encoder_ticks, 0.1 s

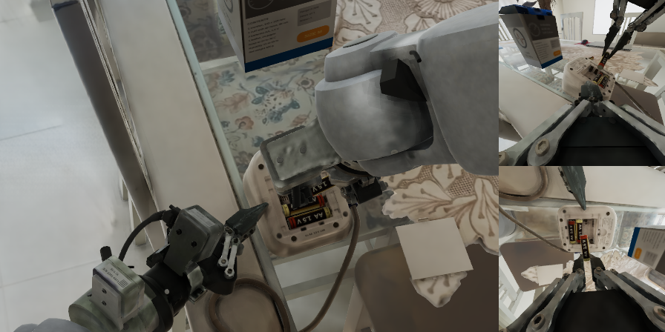R joints -99 -77 52 105 74 -29 -23, 528 -169 88, 35 -13 -93, 93 12 34, 13. L joints 31 -56 18 -101 -38 16 16, 534 -83 56, 49 -84 -23, -86 -51 -1, 0. Camera 122 67 815, 52 -17 -84, -31 -95 0
917,1170,2635,3240,2885,1722,1785,13,2400,1412,2258,898,1612,2232,2229,0

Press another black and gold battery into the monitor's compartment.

905,1158,2654,3235,2924,1683,1806,0,2402,1412,2264,901,1612,2245,2228,0
